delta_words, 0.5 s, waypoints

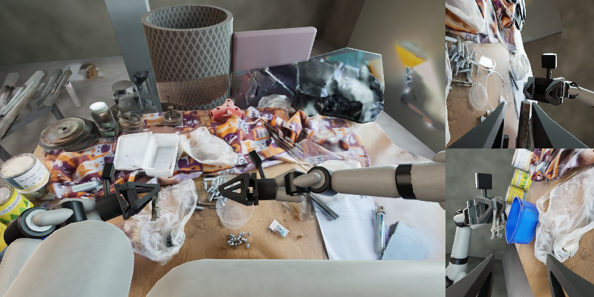R 5 508 337, -99 15 5, 16 93 32, 49. L -178 491 329, 82 16 55, 31 -93 -19, 25. Base. Camera 691, 0 71 70, 100 0 0

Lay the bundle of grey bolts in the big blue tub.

R right 63 down 28 near 12 tipaway 6 ccw 9 tipright 27 close 1 L left 137 down 18 near 59 tipnear 8 ccw 1 tipleft 31 close 10 B500500500
